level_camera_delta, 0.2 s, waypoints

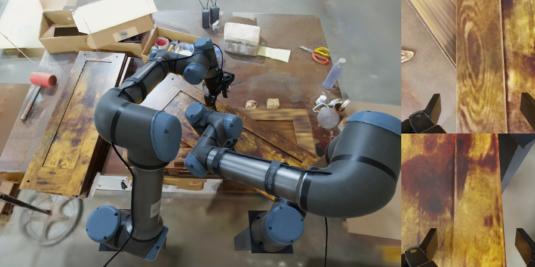R 98 964 371, 42 88 -22, -58 8 -81, 87. L 77 962 650, 26 93 -27, -58 -7 -81, 87. Camera 1174, -1 89 46, 100 2 0

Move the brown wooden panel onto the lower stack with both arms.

R497502500500500500490 L497502500500500500490
